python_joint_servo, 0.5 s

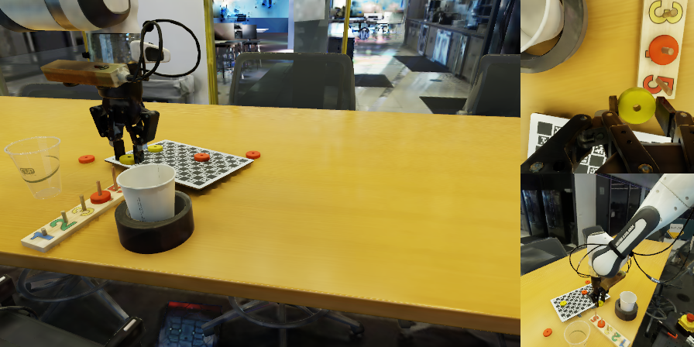R joints -8 7 20 -137 -4 141 13, 469 103 89, -8 0 -100, -3 100 0, 37. Camera -8 -364 349, 83 34 -44, 38 -93 -1
arm.servo_j([-0.147, 0.131, 0.351, -2.398, -0.069, 2.461, 0.223])
arm.gripper.move(0.037)

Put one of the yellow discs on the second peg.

arm.servo_j([-0.106, -0.071, 0.407, -2.656, 0.039, 2.581, 0.208])
arm.gripper.move(0.000)
